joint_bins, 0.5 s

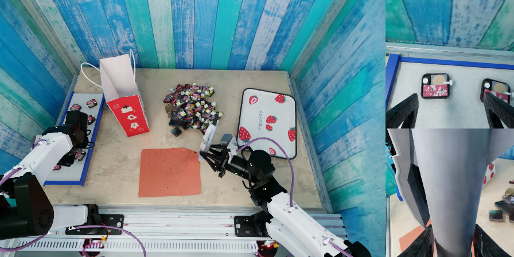R joints 26 50 13 29 -35 9, 220 -89 193, 47 87 -11, 84 -49 -23, 32. L joints 7 82 49 -50 -48 -85, 229 461 107, -1 75 -66, 100 7 6, 61. Camera -45 -38 839, 47 -1 -88, 1 -100 2

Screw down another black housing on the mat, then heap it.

128 128 128 128 128 128 0 133 134 119 140 128 128 174
